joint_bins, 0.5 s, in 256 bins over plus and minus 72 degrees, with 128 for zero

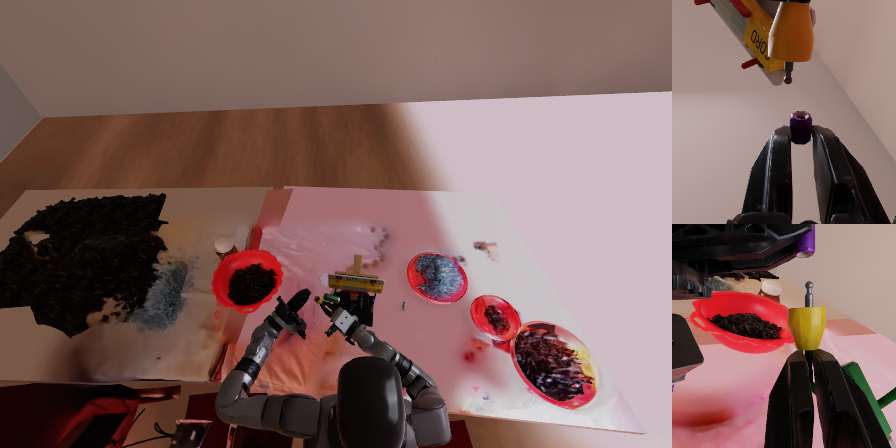R joints -39 -12 43 -11 16 23 -3, 313 116 193, 62 79 -1, 76 -59 29, 4. L joints -16 71 -26 -2 79 19 45, 318 164 248, 67 -65 35, 74 55 -39, 11. Camera -116 58 1077, 65 3 -76, 6 -100 1

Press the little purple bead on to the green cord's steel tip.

128 128 128 128 128 128 128 0 127 125 126 129 131 130 128 0
